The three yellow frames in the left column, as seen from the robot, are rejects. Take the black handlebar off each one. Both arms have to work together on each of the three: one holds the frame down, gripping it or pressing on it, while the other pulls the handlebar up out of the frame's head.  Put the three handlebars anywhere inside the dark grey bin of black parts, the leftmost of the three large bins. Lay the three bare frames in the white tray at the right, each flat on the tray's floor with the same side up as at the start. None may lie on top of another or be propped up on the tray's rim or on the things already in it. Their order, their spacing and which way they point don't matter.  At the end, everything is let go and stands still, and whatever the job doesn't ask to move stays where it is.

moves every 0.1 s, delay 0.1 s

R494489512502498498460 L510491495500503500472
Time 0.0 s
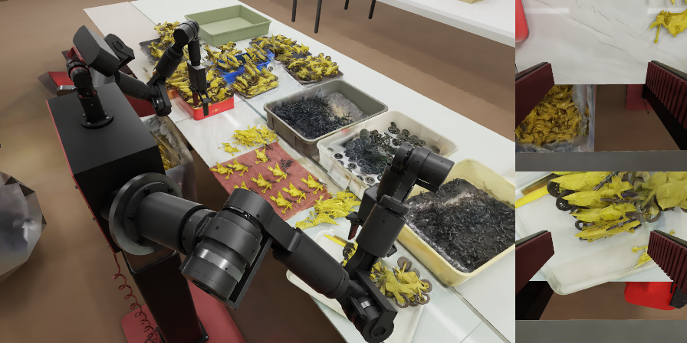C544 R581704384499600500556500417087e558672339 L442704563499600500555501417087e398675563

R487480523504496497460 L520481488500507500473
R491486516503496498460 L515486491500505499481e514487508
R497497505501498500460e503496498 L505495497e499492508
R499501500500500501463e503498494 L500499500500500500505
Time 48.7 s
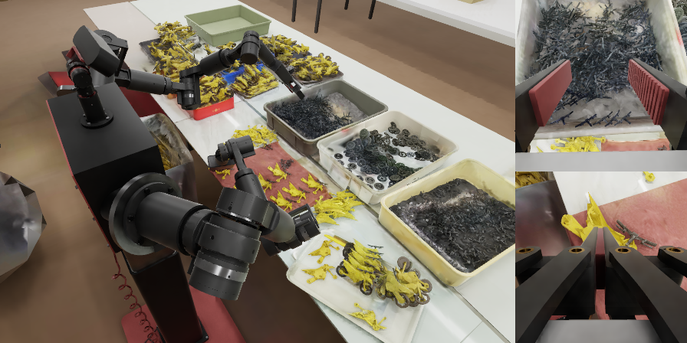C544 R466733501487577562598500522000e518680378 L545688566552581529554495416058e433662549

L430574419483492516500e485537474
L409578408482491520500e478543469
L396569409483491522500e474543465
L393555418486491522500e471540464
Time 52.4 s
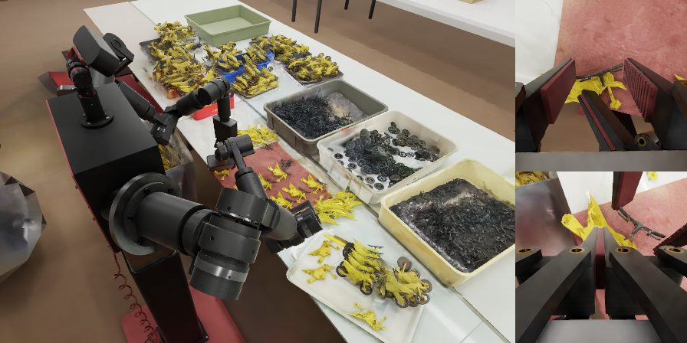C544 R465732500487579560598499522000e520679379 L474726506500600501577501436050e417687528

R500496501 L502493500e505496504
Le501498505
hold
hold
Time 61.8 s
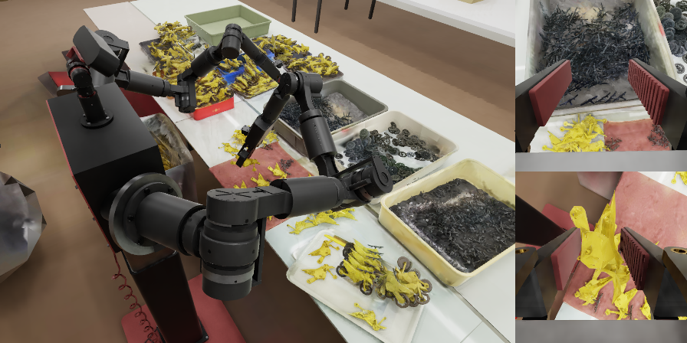C544 R492688464464591520549500587040e556643380 L538674563558575530546500411058e431662551

R530512484501498505490e508525474
R539517476501498506490e510531465
R548522468501498506490e509533458
R555527459501498505490e508534450
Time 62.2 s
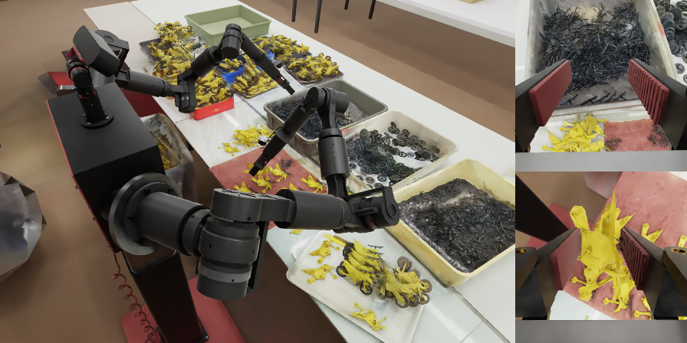C544 R508695455456587520544502590040e559654367 L538674563558575530546500411058e431663551

R560530449501498503490e506532444
R563533439501498502490e504529439
R563534429501498501490e501526434
R559532421500497498490e499519433
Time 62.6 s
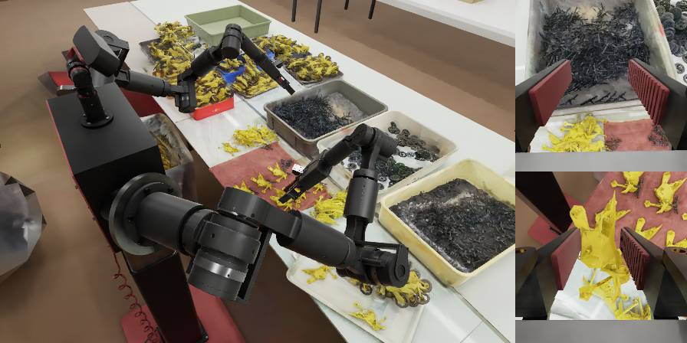C544 R534707431452585520538499592040e561665344 L538674563558575530546500411058e431663551

R555528415500496496490e497512434
R548523413499495496490e495506437
R539519414497494496490e495500442
R533512421497494495490e495496449
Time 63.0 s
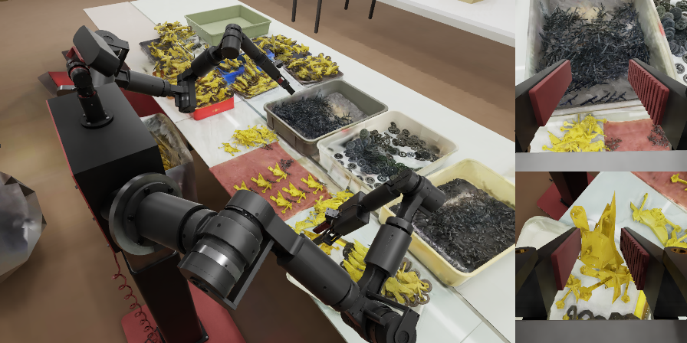C544 R554717396456588516528497596040e560669319 L538674563558575530546500411058e431663551

R526507429497494495490e494494456
R518503442497494496490e495493466
R512501458497496498490e497494476
R507500475498498499490e498496486
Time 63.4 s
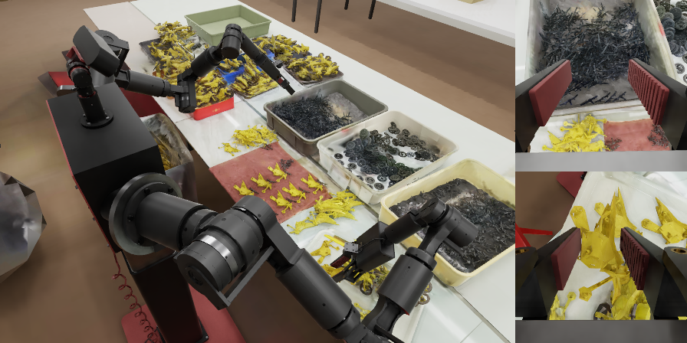C544 R562719372460591509519499598040e558667305 L538674563558575530546500411058e431663551

R503500490e499498494
R501500498
hold
hold
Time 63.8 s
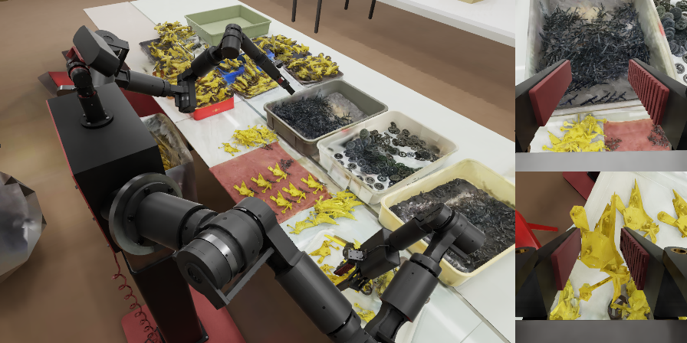C544 R563719369460591508519500598040e558667302 L538674563558575530546500411058e431663551

hold
R501506501
R501512502
R501514503
R502514503
R502514503
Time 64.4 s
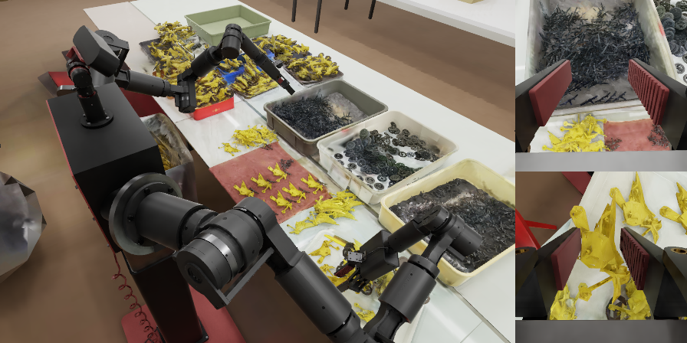C544 R564724370461592507518500598040e557667302 L538674563558575530546500411058e431663551

R501514503500499500490
R501514503
R502514503
R501509502
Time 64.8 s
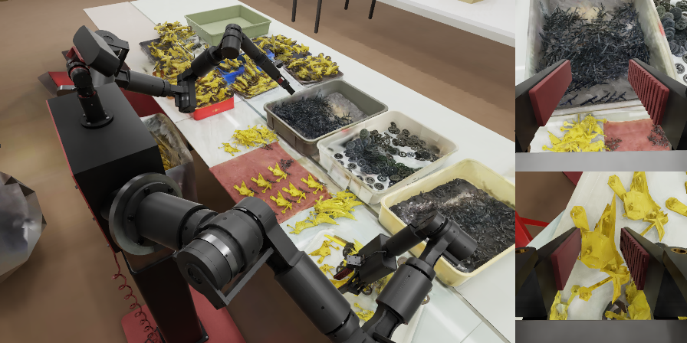C544 R565730371461592507517500599040e556668303 L538674563558575530546500411058e431663551

R500507501
R500509501
R500512500
R500513500
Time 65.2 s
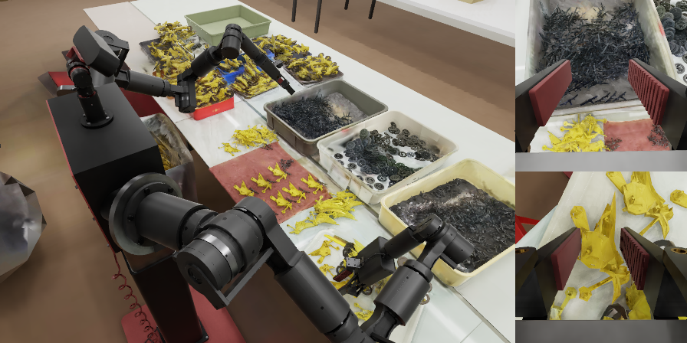C544 R565733372461592507517499599040e555669303 L538674563558575530546500411058e431663551

R499510500
R499506500
R500503500500499500514
R500501500500499500510
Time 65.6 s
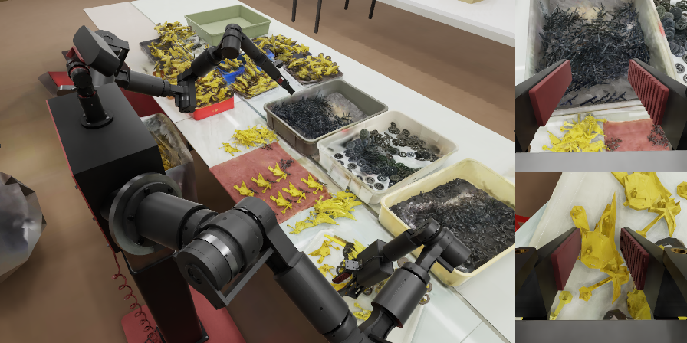C544 R565736372461592507517499599041e555670303 L538674563558575530546500411058e431663551

R500500500500500500508
hold
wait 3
R497485501
R494470501
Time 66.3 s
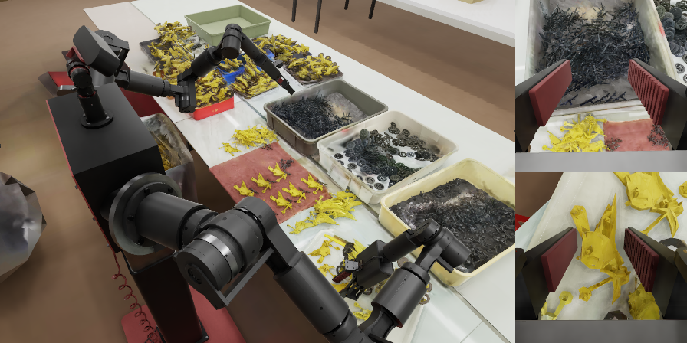C544 R564735371460591507517500598048e555670303 L538674563558575530546500411058e431663551

R481464503
R472462506
R481478504
R495494502
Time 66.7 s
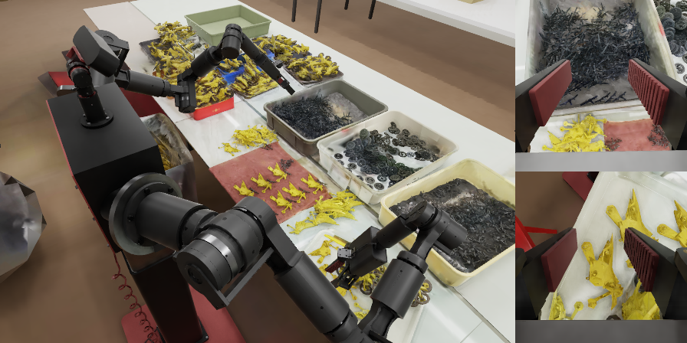C544 R556721373461592507516500599048e556669304 L538674563558575530546500411058e431663551

hold
hold
hold
hold
